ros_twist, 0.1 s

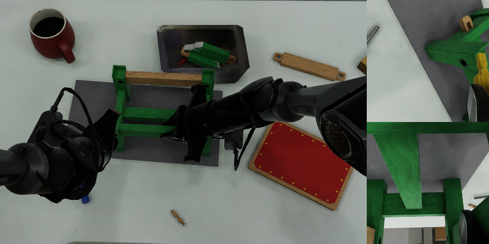R 336 57 88, 5 68 -73, -100 7 -1, 14. L 287 168 160, 54 -4 -84, 73 -48 49, 13. Camera -23 23 955, 40 1 -92, 2 -100 0

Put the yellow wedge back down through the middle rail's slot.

right_twist: {linear: {x: 0.000, y: 0.000, z: 0.000}, angular: {x: 0.00, y: 0.00, z: 0.00}}
right_gripper: {position: 0.000}
left_twist: {linear: {x: 0.084, y: 0.019, z: 0.035}, angular: {x: -0.59, y: 0.21, z: 0.29}}
left_gripper: {position: 0.000}
